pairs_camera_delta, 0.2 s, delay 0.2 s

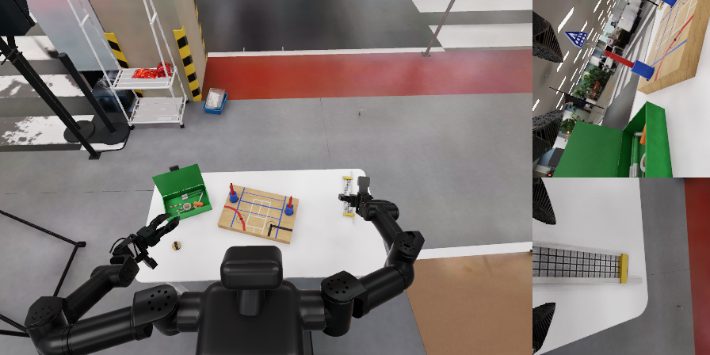R 443 93 1454, 5 -13 99, 100 7 -4, 88. L -400 162 1211, 54 -54 65, -81 -12 57, 57. Camera 1327, -1 -55 -84

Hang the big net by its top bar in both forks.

R: position x=+4 y=+8 z=+12 rotation rx=-0.8 ry=+1.4 rz=+1.4 grip=+1 | L: position x=+0 y=+0 z=+0 grip=+1
